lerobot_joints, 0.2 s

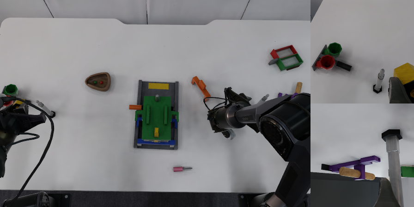R joints 31 113 -39 -79 57 -21, 311 -327 76, 41 -68 -61, 86 51 0, 39. L joints 13 41 -23 -7 23 7, 240 352 253, 79 15 -60, 19 -98 1, 25. Camera -1 1 858, 38 0 -92, -1 -100 0
{"right_j1.pos": 31.1, "right_j2.pos": 113.3, "right_j3.pos": -38.7, "right_j4.pos": -78.8, "right_j5.pos": 57.4, "right_j6.pos": -21.2, "right_grip.pos": 40, "left_j1.pos": 12.7, "left_j2.pos": 41.2, "left_j3.pos": -23.0, "left_j4.pos": -6.9, "left_j5.pos": 22.7, "left_j6.pos": 6.9, "left_grip.pos": 25}

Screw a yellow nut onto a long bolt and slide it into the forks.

{"right_j1.pos": 30.8, "right_j2.pos": 114.1, "right_j3.pos": -38.3, "right_j4.pos": -79.0, "right_j5.pos": 57.4, "right_j6.pos": -20.9, "right_grip.pos": 39, "left_j1.pos": 12.7, "left_j2.pos": 41.2, "left_j3.pos": -23.0, "left_j4.pos": -7.0, "left_j5.pos": 22.7, "left_j6.pos": 6.9, "left_grip.pos": 0}
